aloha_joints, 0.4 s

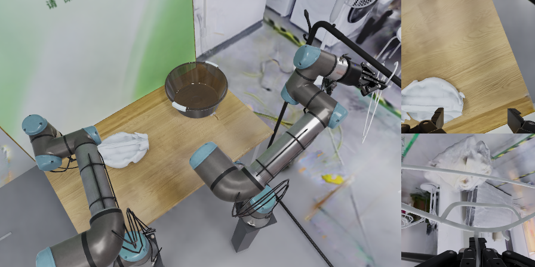R joints 17 -116 93 -130 -129 21, 86 -680 713, -40 -85 -34, 90 -44 6, 7. L joints 96 -100 103 -104 -93 13, 453 449 325, 18 -4 -98, 13 99 -2, 87. Camera -333 123 1467, 50 -18 -84, -35 -94 0
[1.668, -1.737, 1.802, -1.814, -1.631, 0.221, 0.99, 0.301, -2.031, 1.618, -2.270, -2.257, 0.372, 0.08]

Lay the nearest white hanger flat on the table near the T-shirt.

[1.668, -1.737, 1.802, -1.814, -1.631, 0.221, 1.00, 0.387, -2.050, 1.625, -2.223, -2.335, 0.426, 0.00]
